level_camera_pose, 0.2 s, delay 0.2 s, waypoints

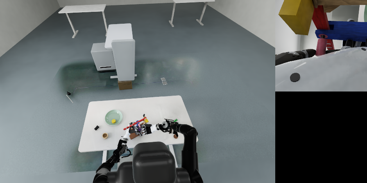R -2 1043 465, -94 -20 29, -19 98 7, 15, tips -26 120 184, -32 161 205, -38 125 157, -59 130 148, -79 136 140. L -27 1091 499, 89 -28 36, -36 7 93, 26, tips 10 117 196, 12 177 203, 23 127 151, 45 133 146, 66 138 140. Camera 1238, -2 76 65, 100 2 0
R500761366406480529481598507015t500500500i500500500m500500500r500500500l500500500 L493773375589472536464507593026t500500500i500500500m500500500r500500500l500500500

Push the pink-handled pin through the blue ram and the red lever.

R499761368407480529481598507000 L493773375589472536464508593000t500498500
